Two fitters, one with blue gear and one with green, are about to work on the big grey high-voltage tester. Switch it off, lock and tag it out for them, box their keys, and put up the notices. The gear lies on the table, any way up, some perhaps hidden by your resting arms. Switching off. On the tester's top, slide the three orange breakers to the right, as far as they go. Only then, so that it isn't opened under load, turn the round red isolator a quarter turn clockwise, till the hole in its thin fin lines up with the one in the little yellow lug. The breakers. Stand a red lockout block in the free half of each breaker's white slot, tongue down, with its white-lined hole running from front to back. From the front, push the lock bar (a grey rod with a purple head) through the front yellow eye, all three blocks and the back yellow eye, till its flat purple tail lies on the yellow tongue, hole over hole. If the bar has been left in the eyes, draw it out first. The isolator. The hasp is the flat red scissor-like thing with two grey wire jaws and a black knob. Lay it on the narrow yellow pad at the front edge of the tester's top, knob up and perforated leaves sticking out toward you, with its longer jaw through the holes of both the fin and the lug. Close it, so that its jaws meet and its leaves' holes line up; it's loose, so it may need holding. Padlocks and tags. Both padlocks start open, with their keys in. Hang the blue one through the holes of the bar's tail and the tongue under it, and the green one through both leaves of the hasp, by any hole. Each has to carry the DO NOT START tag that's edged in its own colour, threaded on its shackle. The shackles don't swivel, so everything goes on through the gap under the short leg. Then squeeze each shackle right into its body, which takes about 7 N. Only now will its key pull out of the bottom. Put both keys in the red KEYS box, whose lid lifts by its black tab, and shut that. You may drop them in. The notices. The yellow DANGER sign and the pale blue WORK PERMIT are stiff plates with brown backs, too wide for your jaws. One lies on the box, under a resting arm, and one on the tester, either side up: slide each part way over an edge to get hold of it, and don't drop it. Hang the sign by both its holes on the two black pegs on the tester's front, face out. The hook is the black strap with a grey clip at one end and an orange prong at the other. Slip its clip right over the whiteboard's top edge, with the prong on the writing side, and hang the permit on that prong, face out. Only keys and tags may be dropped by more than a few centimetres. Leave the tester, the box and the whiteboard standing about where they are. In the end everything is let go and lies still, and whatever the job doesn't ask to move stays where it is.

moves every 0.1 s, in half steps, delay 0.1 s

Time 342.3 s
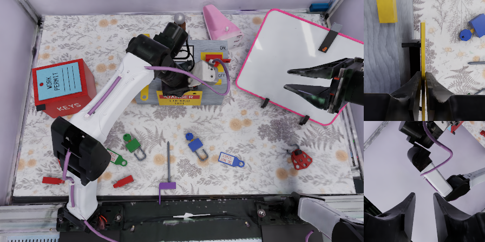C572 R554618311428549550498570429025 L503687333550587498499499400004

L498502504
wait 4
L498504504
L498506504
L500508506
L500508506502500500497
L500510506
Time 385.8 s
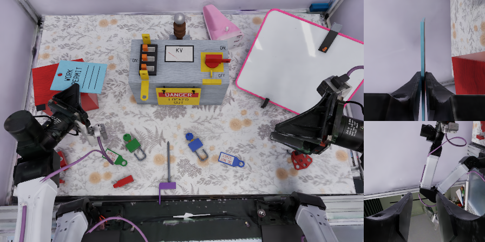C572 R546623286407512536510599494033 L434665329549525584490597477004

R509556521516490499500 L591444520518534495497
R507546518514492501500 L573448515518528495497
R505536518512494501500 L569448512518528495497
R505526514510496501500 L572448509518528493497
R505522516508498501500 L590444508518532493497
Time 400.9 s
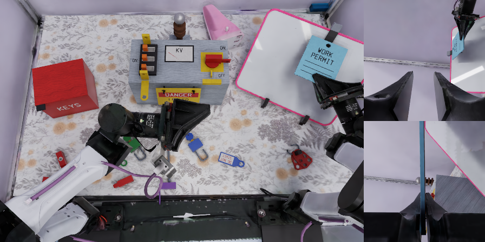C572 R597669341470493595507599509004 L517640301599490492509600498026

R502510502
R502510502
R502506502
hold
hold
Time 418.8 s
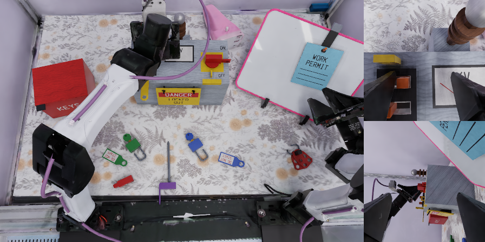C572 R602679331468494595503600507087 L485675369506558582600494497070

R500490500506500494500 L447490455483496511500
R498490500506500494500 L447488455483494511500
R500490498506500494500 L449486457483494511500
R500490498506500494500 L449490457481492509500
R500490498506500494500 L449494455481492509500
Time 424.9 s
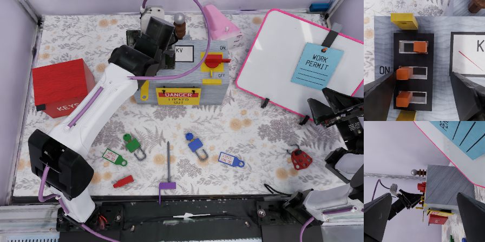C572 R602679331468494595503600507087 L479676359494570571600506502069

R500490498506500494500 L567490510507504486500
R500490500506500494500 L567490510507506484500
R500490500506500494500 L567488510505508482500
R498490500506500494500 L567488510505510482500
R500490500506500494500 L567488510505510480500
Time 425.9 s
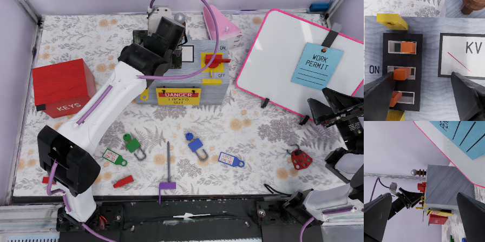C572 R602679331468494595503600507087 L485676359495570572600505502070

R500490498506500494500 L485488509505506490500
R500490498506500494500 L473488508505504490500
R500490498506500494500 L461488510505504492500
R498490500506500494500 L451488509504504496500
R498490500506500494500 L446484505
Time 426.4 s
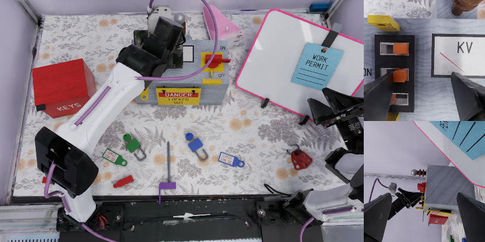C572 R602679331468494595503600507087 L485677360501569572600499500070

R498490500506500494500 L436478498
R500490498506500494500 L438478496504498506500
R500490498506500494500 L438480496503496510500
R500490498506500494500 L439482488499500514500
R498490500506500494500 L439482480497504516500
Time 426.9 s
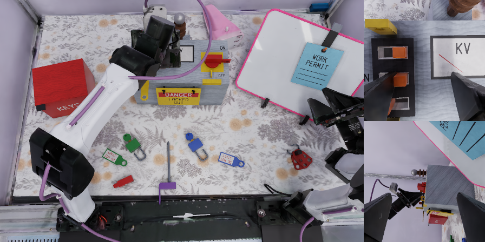C572 R602679331468494595503600507087 L485677360507569572600494497070

R498490500506500494500 L440482468491510515500
R498490500506500494500 L440484460489514517500
R500490498506500494500 L439484454487514517500
R500490498506500494500 L439484450485514517500
R500490498506500494500 L441486448485512517500
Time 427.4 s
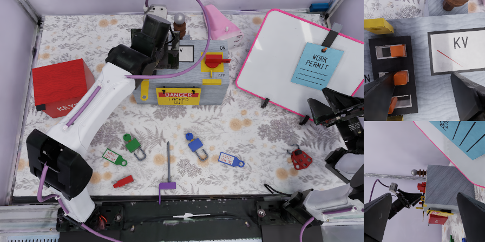C572 R602679331468494595503600507087 L485676359513571569599493488070

R498490500506500494500 L441486446485512517500
R498490500506500494500 L441488446485510519500
R498490500506500494500 L443494448485506519500
R500490498506500494500 L445500452487504519500
R500490498506500494500 L443500456487500517500
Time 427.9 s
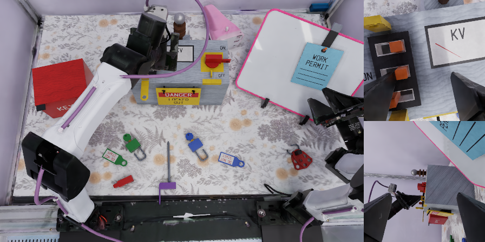C572 R602679331468494595503600507087 L485675357517573566598493482070

R500490500506500494500 L442502460489498517500
R498490500506500494500 L444502464489498517500
R498490500506500494500 L446502466491498517500
R500492498506500494500 L446502466491498515500
R500492498506500494500 L446502466491498515500
R500492498506500494500 L448502467491496515500
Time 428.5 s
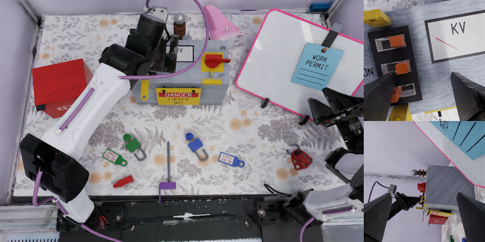C572 R602679331468494595503600507087 L484675355517573566598494480070

R498492500506500494500 L456506469489496515500
R498492498506500494500 L463512476489496513500
R498492498506500494500 L467514478489496511500
R500492498506500494500 L471514480489496511500
R498492498506500494500 L477516482489496509500
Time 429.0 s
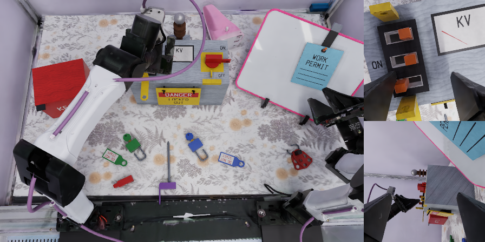C572 R602679331468494595503600507087 L480674352515576564598497480070

R498492498506500494500 L487512491494496506500
R498492498506500494500 L503492518508498499500
R498492498506500494500 L515474541519498491500
R498492498506500494500 L517474541521498491500
R498492498506500494500 L515474541519498491500
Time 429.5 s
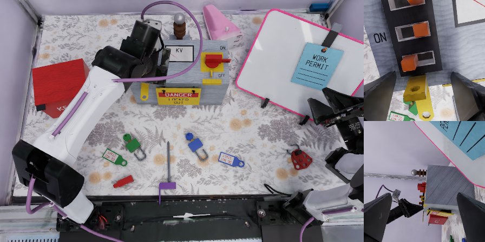C572 R602679331468494595503600507087 L477679346509583555598501481069

R498492500506500494500 L515474541519498491500
R498492498506500494500 L518476537519500491500
R498490498506500494500 L520478533517500491500
R498490498506500494500 L518482525512502493500
R498492498506500496500 L515486517508502495500
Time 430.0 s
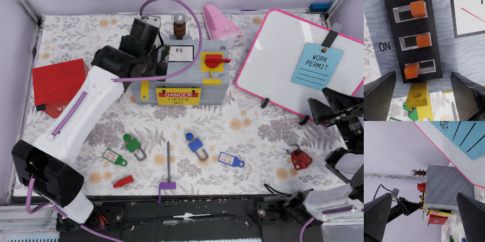C572 R602679331468494595504600507087 L477677350510579560598500482069

R498490498506500496500 L511492509
R498490498506500496500 L508494505
R498490498506500496500 L506498500
R498492498506500496500 L502500498
R498492498506500496500 L502502496
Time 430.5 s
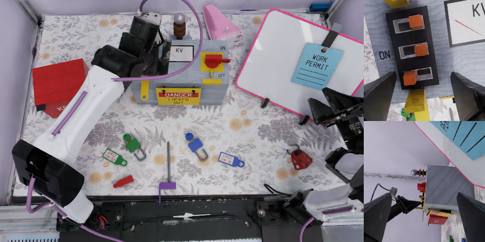C572 R602679331468494595504600508087 L478675351512577562598500482069

R498492498504500496500 L500504494
R498492500504500496500 L500504494
R498492498504500496500 L500504496
R500494500 L500504496
R500496500 L500502496
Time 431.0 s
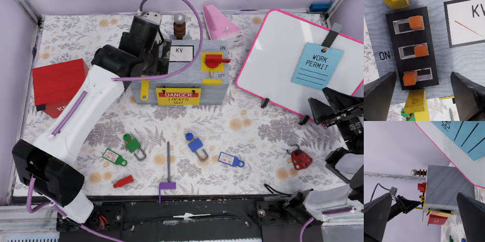C572 R602678331468494595504600508087 L478675351512577562598499482069

R500496500 L498504496
R500496500 L498502496
R500496498 L498504496
R500496500 L500504496
R500496500 L498504496
R498496500 L498504496
R498496500 L498502496
R500494500 L498502496
R500494498 L506502496
R500494498 L514502499
R498494500 L522500499
R498496500 L528500502
R498494500 L534496502
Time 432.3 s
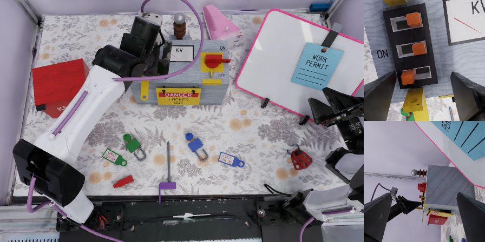C572 R602678331468494595504600508087 L479676350512578561598500481069

R500494498 L534494504
R500494498 L532494504
R500496498 L538492504
R498494500 L546492505504500494500
R498494500 L550492505504500494500
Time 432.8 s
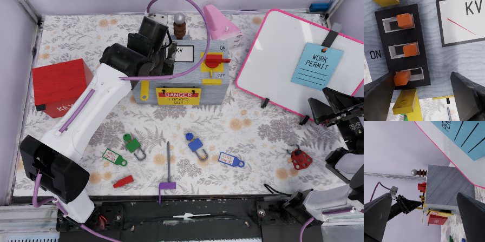C572 R602678331468494595504600508087 L482677351509579561598502483070

R498494500 L552490505505502492500
R500496498 L560490504505502490500
R500494498 L560488504505504488500
R500494498 L560488504505504486500
R498494500 L560486504505506484500
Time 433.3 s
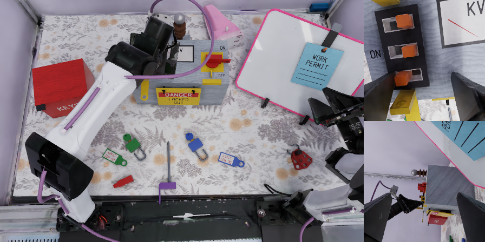C572 R602678331468494595504600508087 L481677351504580560599507485070

R498496500 L562486504505506482500
R498494500 L562486504505506482500
R500496498 L562486504507506482500
R500496498 L560486504507506482500
R500494500 L560486504507508482500
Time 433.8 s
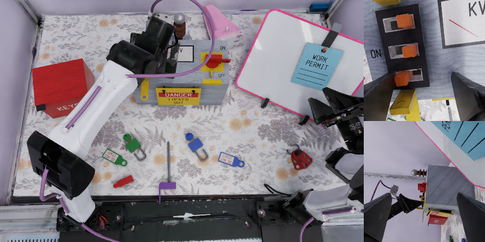C572 R602678331468494595504600508087 L481677351503580560599507485071

R498494500 L548484503507508480500
R498494500 L536482504507508480500
R500496500 L524480504507508480500
R500494498 L512480503507508482500
R500494500504500496500 L504474500507508482500
R500494500 L496468500507508484500
R498494500 L488460495507506488500
R500494500504500496500 L480450493507504490500
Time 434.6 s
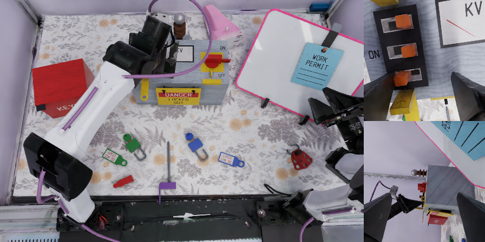C572 R602678331468494595504600508087 L482677351508580559599501484070

R500494500504500496500 L475444490506504494500
R500494498504500496500 L469438488508502497500
R498494498504500496500 L473444488508502499500
R498494498504500496500 L474448492508502499500
R498494500504500494500 L474454496508500501500
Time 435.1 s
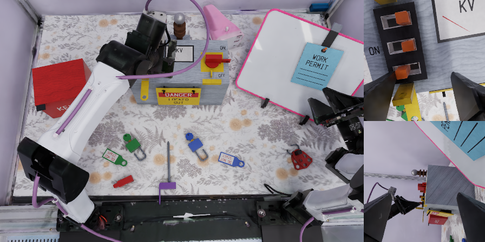C572 R602679331468494595504600508087 L482673349513580559598498482070

R498494500504500494500 L474460498508500503500
R498494498504500494500 L474464500508500503500
R500494498504500496500 L474464500508500503500
R500494498504500496500 L476466500508498503500
R498494500504500494500 L482474501506498502500
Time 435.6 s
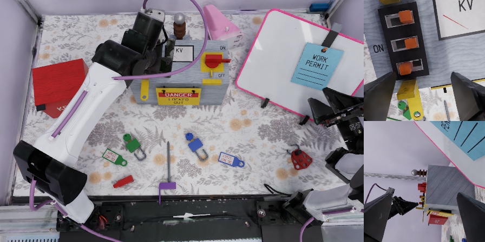C572 R602679331468494595504600508087 L480670349513578561598498482070

R498494500504500494500 L490488501
R498494500504500496500 L496504500
R500494498504500496500 L498512502
R500494498504500496500 L498512502
R500494498504500496500 L498512502
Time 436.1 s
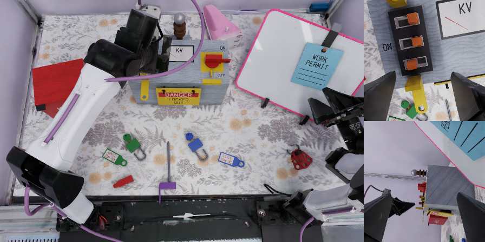C572 R602679331468494595504600508087 L479667349514577562598498481070

R498494500504500496500 L498510502
R498494500504500496500 L500510502
R498494500504500496500 L500510502
R500494498504500496500 L500510502
R500494498504500496500 L502510502
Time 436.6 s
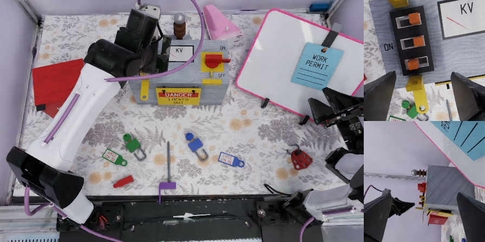C572 R602679331468494595504600508087 L479667349513577562598499482070

R500494498504500496500 L502510502
R498494500504500496500 L502510502
R498492500504500496500 L502508500
R498492500504500496500 L502506500
R500492498504500496500
R500492498504500496500
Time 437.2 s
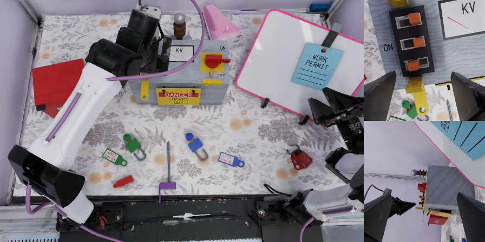C572 R602679331468494595504600508087 L479668349512578562598499482070

R500492498504500496500
R498492500504500496500 L500514502496500500500
R498492500504500496500 L500524506494500500500
R498492500504500496500 L498526506492500501500
R500492498504500496500 L497528508492500501500
R500492498504500496500 L498522506492500499500
R500492498504500496500 L500516504492502499500
R498494500504500496500 L500512504494502498500
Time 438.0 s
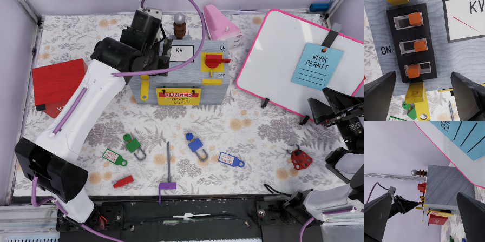C572 R602679331468494595504600508087 L478674350510581558598501483070

R498494500504500496500 L502504502
R498492500504500496500 L504496500
R500492498504500496500 L508496501
R500494498504500496500 L510502499
R500494498504500496500 L510500499
R498492500504500496500 L510500501
R498492500504500496500 L510502499
R498494500504500496500 L510502499
R500494498504500496500 L510502501
R500492498504500496500 L510500501
R500492498504500496500 L508502499
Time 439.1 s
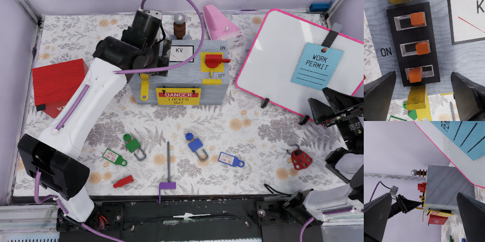C572 R602679331468494595504600508087 L478675351509582557599501483070

R498494500504500496500 L506502498
R498494500504500496500 L504502498
R498494500504500496500
R500492498504500494500
R500492498504500494500
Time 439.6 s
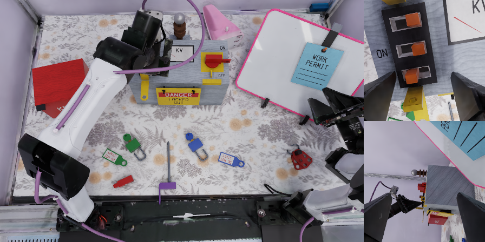C572 R602679331468494595504600508087 L479676351511582557598499482070

R500492500504500496500
R498494500504500496500
R498494500504500496500
R500494500504500496500
R500494500504500496500
R500494500504500496500 L508498499
R500494500504500496500 L516498499
R500494500504500496500 L524498500
R500494500504500496500 L530498500
R500494500504500496500 L534498502
R500494498504500496500 L534494504
R500494500504500496500 L530492504
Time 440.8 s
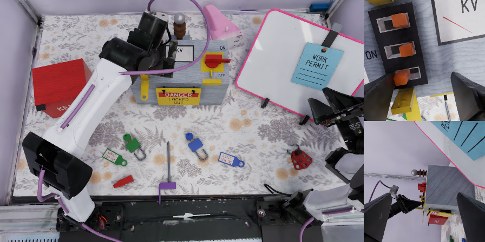C572 R602679331468494595504600508087 L482677350511582556598500481070

R500494500504500496500 L532492504
R498494500504500496500 L536490502
R500494500504500496500 L544490503
R500494498504500496500 L550490503502500494500
R500494498504500496500 L554490501502500494500
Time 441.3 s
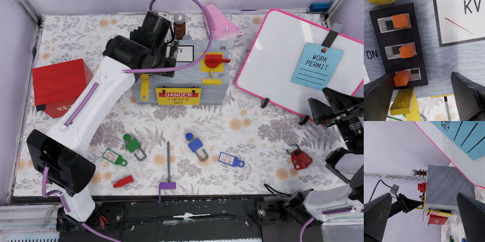C572 R602679331468494595504600508087 L483677351508583556598502483070

R498494500504500496500 L542490503502500494500
R498494500504500494500 L530490502502498494500
R498494500504500494500 L524490502502500494500
R500494498504500494500 L524490502502500494500
R500494498504500496500 L524490502
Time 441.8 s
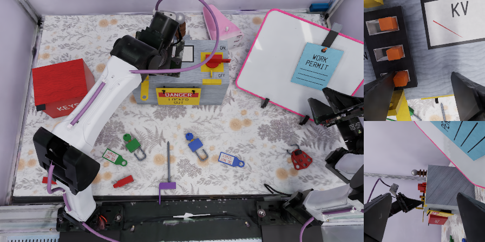C572 R602679331468494595504600508087 L486677351508582556599502483070

R500494500504500496500 L524490502
R498494500504500496500 L524490502
R498494500504500494500 L524490502502502494500
R500494500504500496500 L522490501502504494500
R500494498504500496500 L522490501503504492500
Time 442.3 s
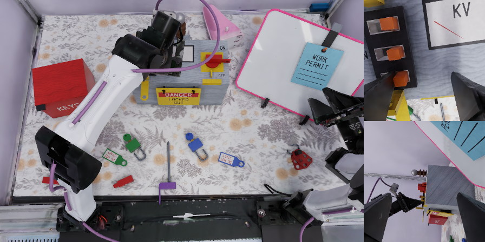C572 R602679331468494595504600508087 L486677351506583556599503485070

R500494498504500496500 L522490501503504492500
R500494500504500496500 L522490501505504492500
R498494500504500496500 L522490501505504492500
R498494500504500496500 L520490501505504492500
R500494500504500496500 L520490501505504492500
R500494498504500496500 L520490501505504492500
R500494498504500494500 L520490501505504492500
R498492498506500494500 L520490501505504492500
R498492500506500494500 L520490501505504492500
R498492500506500494500 L520490501505504492500
R498492498506500494500 L520490501505504492500
R500492498506500494500 L508488501505504492500
R500492498506500494500 L496486502505504492500
R498492498506500494500 L484486501505504492500
R498492500506500494500 L472484500504504494500
R498492500506500494500 L464478498502504494500
R498492498506500494500 L456472497502504494500
R500492498506500494500 L448462493
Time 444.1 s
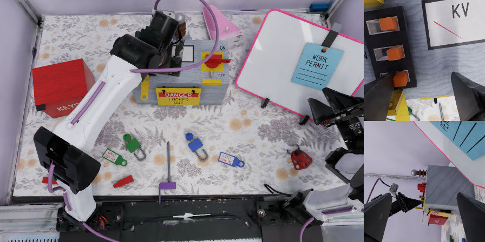C572 R602679331468494595504600507087 L486677351509583555599499484071

R500492498506500496500 L443454490
R498490498506500496500 L437450488504500504500
R498490500506500496500 L433450486504500506500
R498490498506500496500 L435460488503498510500
R498490498506500496500 L435468490501496512500
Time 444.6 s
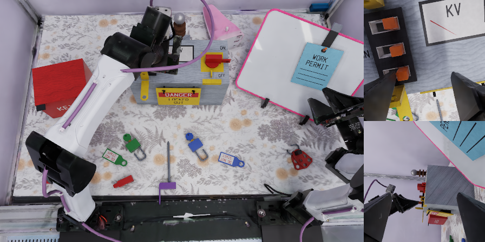C572 R602679331468494595504600507087 L486672350516581556598494481070

R500490498506500496500 L432476492501494514500
R498490498506500496500 L428486491499492516500
R498490498506500496500 L427494489497492518500
R498490498506500496500 L424494491499492518500
R498490498506500496500 L433496490497492518500
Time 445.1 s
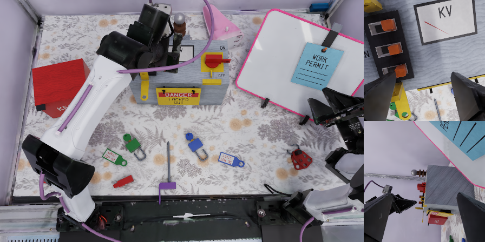C572 R602679331468494595504600507087 L486668350519580557597493479070

R498492498506500494500 L442504492497492516500
R498490498506500494500 L462516492493494514500
R498490498506500494500 L484524493493498510500
R498490500506500494500 L496522496494500506500
R498490500506500494500 L502516500
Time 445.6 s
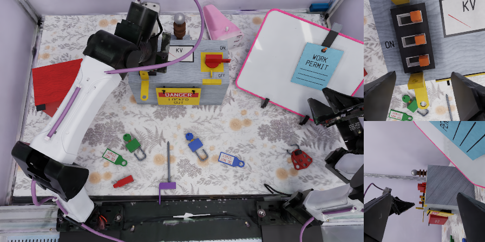C572 R602679331468494595503600507087 L478667348511582557598499482070

R500490500506500494500 L504508502
R502490498506500494500 L506506504
R500490498506500494500 L506506504
R498490500506500494500 L506506504
R498490500506500494500 L506506504
R498490500506500494500 L506506504
R500490498506500494500 L506506504
R500490498506500494500 L504504504
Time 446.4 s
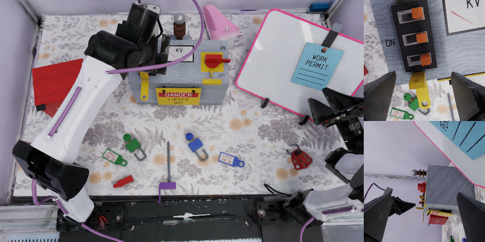C572 R602679331468494595503600507087 L478668348511582556598500482070

R500490498506500494500 L504500504
R498490500506500494500 L504496502
R498490500506500494500 L504496502
R498490500506500494500 L502496502
R500490498506500494500 L502496502
R500490498506500494500 L502496502
R500490500506500494500 L502496500
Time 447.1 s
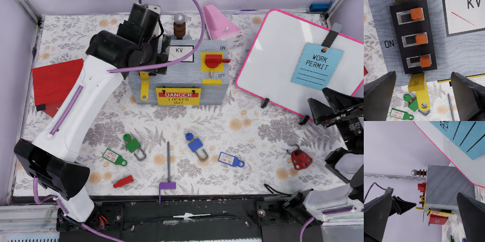C572 R602679331468494595503600507087 L478669349511582556598500482070

R498490500506500494500
R498490500506500494500
R500490498506500494500
R498490504507498490465 L501488492
R495488510509496485465 L501480486
R488482523512492475473 L499472480
R482478535514488465500 L496466476
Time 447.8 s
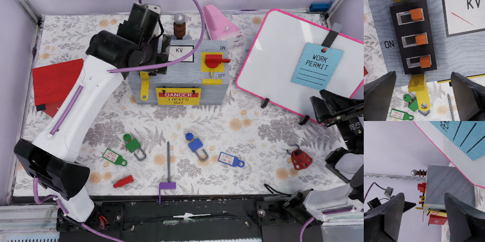C572 R602678331468493594506599509053 L478669349511582556598500482070

R471476544515482457500 L497466478
R467482548513480457500 L499468480
R467492550507480460500 L499472482
R463506552496480466500 L499472482
R459514549490478469500 L499474484
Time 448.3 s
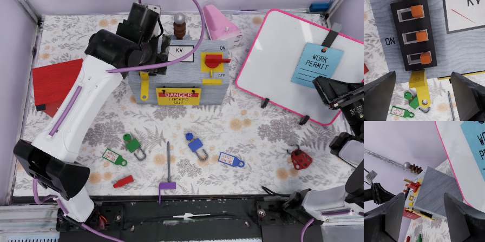C572 R596667340455485588538586534053 L477668348510583555598500482070

R453514547488478469500 L499474484
R449514545488476469500 L499474486
R447518543486476469500 L499474490
R441522542486476469500 L498482496
R437526540484476469500 L498496500
